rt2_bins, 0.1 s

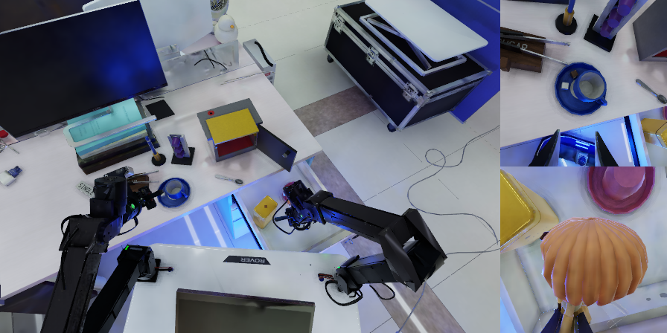R 201 -158 3, 22 6 -97, 26 -97 0, 7. L 172 296 183, 64 -2 -77, 32 -90 29, 28. Camera -105 -2 873, 50 1 -87, 6 -100 2

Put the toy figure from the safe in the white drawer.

0 126 121 110 120 151 126 249 128 128 128 128 128 128 172
